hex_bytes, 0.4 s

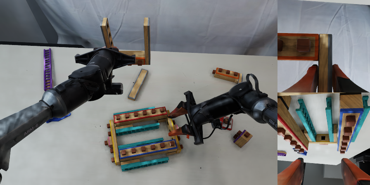R 109 617 292, -72 69 -1, 6 5 -100, 44. L -85 479 467, 8 46 88, -100 6 7, 15. Camera 758, 0 83 55, 100 0 0

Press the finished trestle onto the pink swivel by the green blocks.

94D8C19497578047C48AF91F9E083C6899A92A7FFF
